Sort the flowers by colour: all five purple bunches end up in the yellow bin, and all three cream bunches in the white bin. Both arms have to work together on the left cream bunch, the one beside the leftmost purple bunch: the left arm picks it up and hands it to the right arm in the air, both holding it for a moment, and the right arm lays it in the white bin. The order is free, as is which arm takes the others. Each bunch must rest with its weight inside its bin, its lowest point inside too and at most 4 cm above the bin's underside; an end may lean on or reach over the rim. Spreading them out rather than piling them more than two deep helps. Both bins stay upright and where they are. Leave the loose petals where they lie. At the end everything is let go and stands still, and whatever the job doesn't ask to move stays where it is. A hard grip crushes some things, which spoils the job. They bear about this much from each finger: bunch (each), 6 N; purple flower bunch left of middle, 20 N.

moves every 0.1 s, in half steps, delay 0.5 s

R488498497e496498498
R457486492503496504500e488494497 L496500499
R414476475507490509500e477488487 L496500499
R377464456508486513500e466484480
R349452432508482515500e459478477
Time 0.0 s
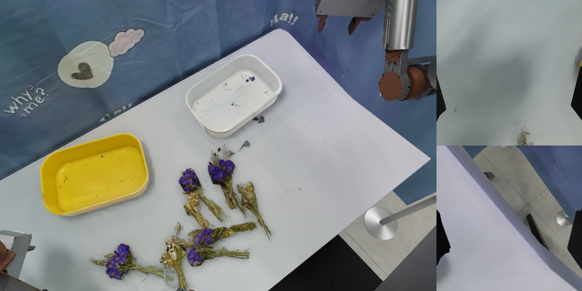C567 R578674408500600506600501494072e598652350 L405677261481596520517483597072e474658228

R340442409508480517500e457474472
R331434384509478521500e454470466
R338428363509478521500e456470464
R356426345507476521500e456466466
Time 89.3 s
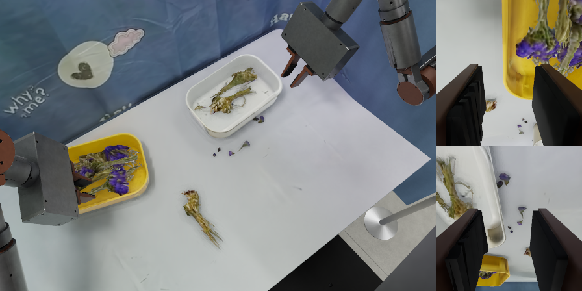C567 R541665361465591475558500419026e609657353 L436667297527596510467499594026e434642230

R409502355503446508500e433462473
R420510349505444507500e433458471
R433516344509442507500e433452471
R449526348513442506500e435448470
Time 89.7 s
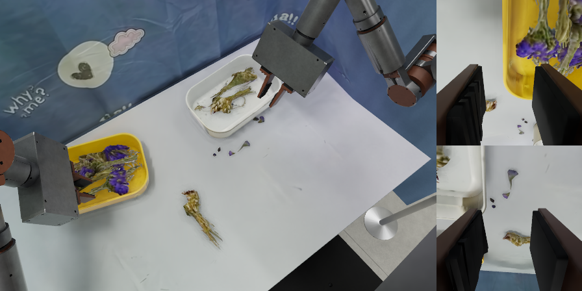C567 R524666343469588463579502438026e600653349 L436667297527596510467499594026e434642230

R463538362520444505500e438444468
R474546386524448505500e443444469
R481556409528452506500e449444469
R486560434530456506500e455446472
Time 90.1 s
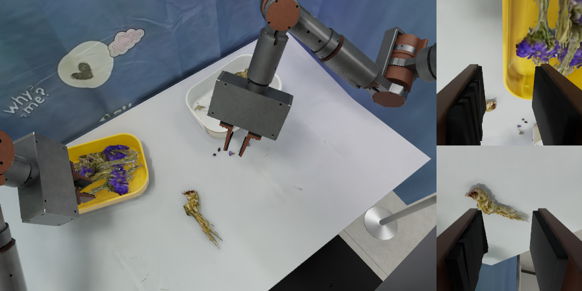C567 R506668311481588456597509476026e587644343 L436667297527596510467499594026e434642230

R489558460530462506500e461448473
R488552484530468506500e467454476
R488542500528474506500e473460478
R487532508524478505500e478466481
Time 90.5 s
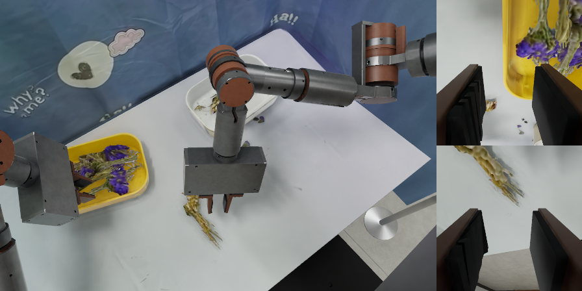C567 R499680283494595468597514522026e574632336 L436667297527596510467499594026e434642230

R488522513518484504500e486474486
R493512509510492503500e493486493
R498504504e497494496
hold
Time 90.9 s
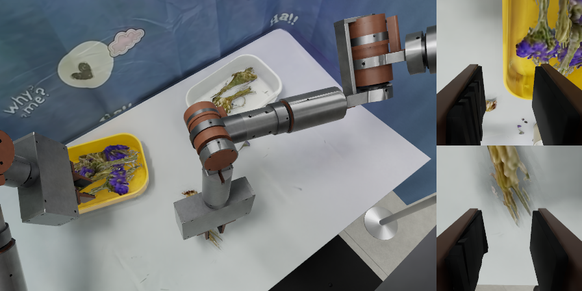C567 R497690280495599485589511544026e568624332 L436667297527596510467499594026e434642230

hold
hold
hold
R498514502e503506494
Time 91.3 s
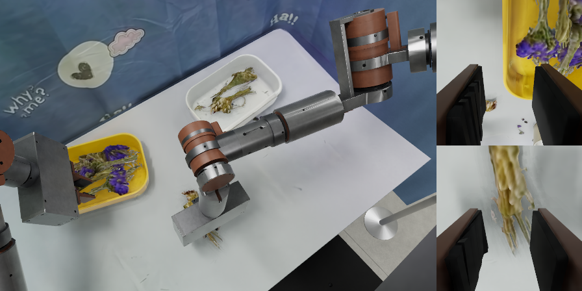C567 R496694282493600493586509551026e565620330 L436667297527596510467499594026e434642230

R498542504498496500500e508520487
R501550504496494499500e512524487
R504526501e507514493
R502506500
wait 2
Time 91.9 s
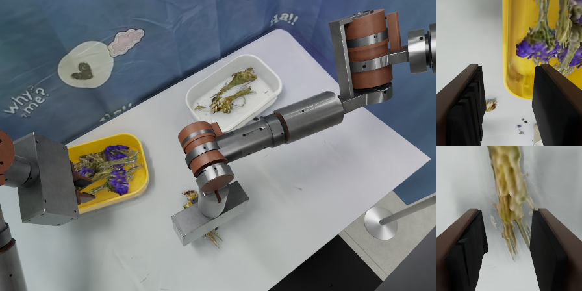C567 R495698282493600493584509553026e566621330 L436667297527596510467499594026e434642230

hold
R500500500500500500487
R500500500500500500487
R500500500500500498495
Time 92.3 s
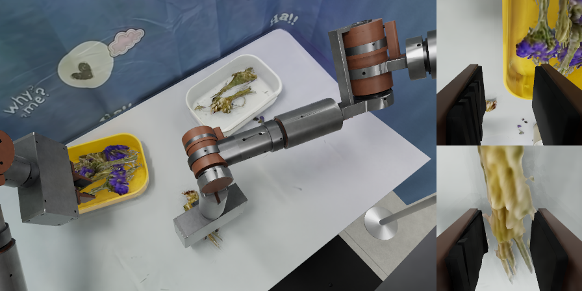C567 R495701282493599492584510554026e567623328 L436667297527596510467499594026e434642230

hold
hold
hold
R500460500
R500420500
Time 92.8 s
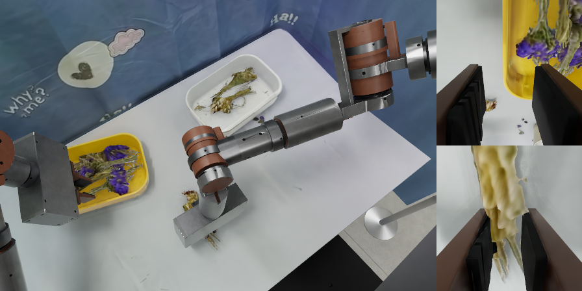C567 R495701282494599491584510554015e567623329 L436667297527596510467499594026e434642230

R501424524500516502500
R506436545500532502500
R511448558502536500500
R514454566502536500500
R514456568500536500500
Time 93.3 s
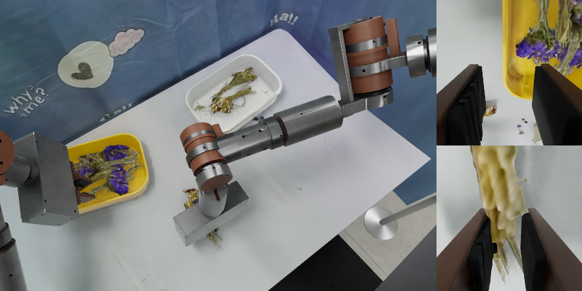C567 R496691283494599492585509552015e567622332 L436667297527596510467499594026e434642230

R514458568500536500500
R507478539500520502500
R500494512e502492516
Re497490506
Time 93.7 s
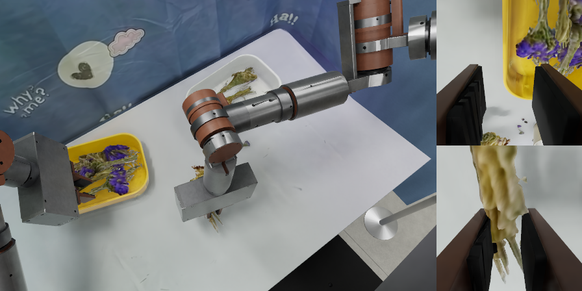C567 R499680295492600495596509527015e568620342 L436667297527596510467499594026e434642230

hold
hold
hold
R500500512500508500500e503502504
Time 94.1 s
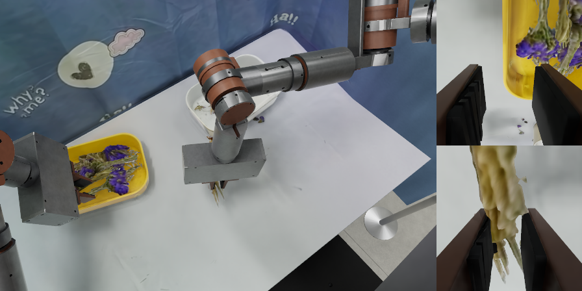C567 R500676302491599495598510514015e570620348 L436667297527596510467499594026e434642230

R502500549498528500500e518518518
R506504596496554499500e536536533
R515508637494574499500e553548545
R531514665496584498500e564552552
R548518677500588498500e570550551
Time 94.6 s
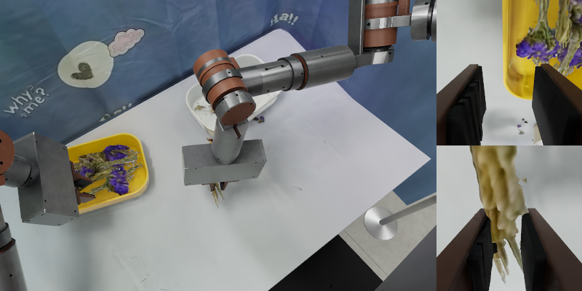C567 R500675305491599496599510509015e573622351 L436667297527596510467499594026e434642230

R559516671502584498500e569546545
R559514639504568499500e558534534
R540510584502540500500e538520521
R516504532500514500500e515508508
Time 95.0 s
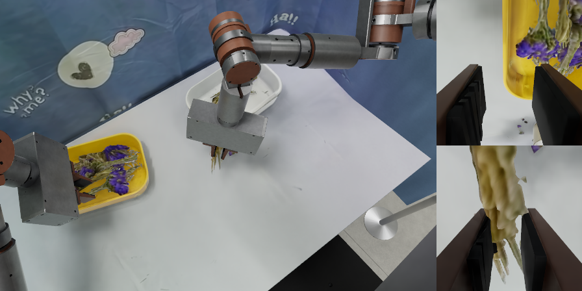C567 R503677331490599498592509461015e580628358 L436667297527596510467499594026e434642230

R503502506
hold
hold
hold
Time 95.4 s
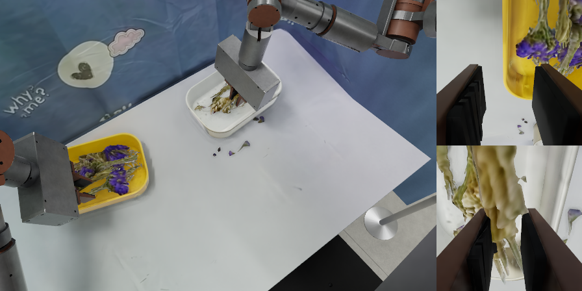C567 R515679361492599506561510421015e592635365 L436667297527596510467499594026e434642230

R498540500e509514491
R498616500e527542477
R506634497e532546474
R509568495e516522486
R504516497
hold
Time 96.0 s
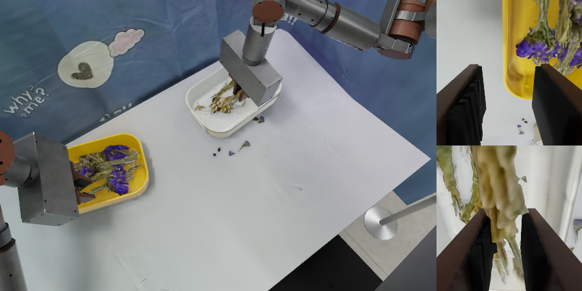C567 R514682362491599506560510421015e594638365 L436667297527596510467499594026e434642230

hold
hold
R500498500500500500512
R500498500500500500512
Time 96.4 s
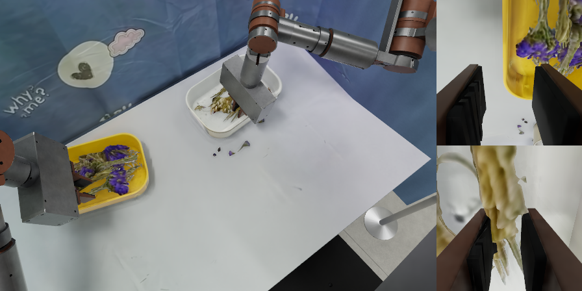C567 R515700361492600505560509421015e598643362 L436667297527596510467499594026e434642230

R500452500
R500406500
R498400504
R498408502
R496410501
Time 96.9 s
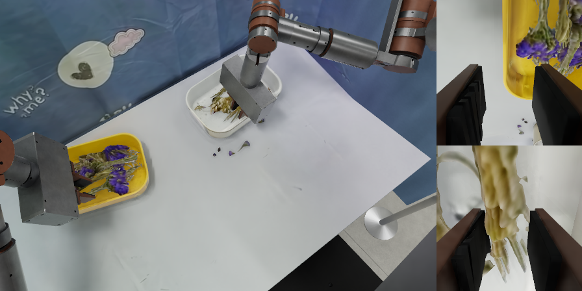C567 R515698361493600505561509421027e596641363 L436667297527596510467499594026e434642230

R496410501
R496448501
R496488501
hold
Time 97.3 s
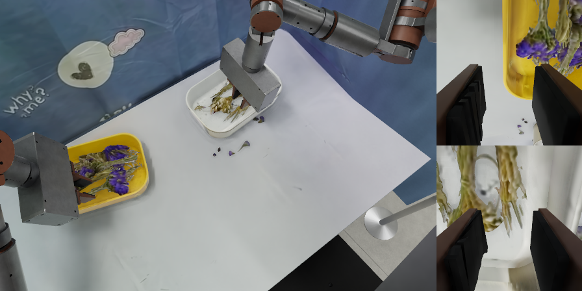C567 R515680361492600505561509421027e593637365 L436667297527596510467499594026e434642230

hold
hold
hold
hold
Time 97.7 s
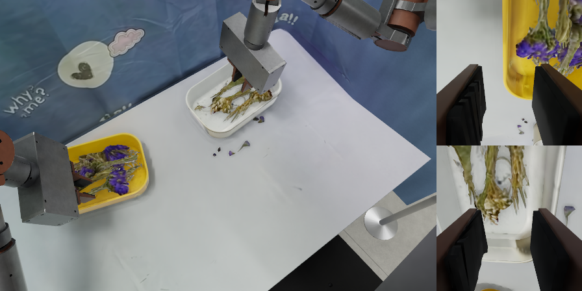C567 R515668362491599506560510421027e589631367 L436667297527596510467499594026e434642230

hold
hold
hold
hold
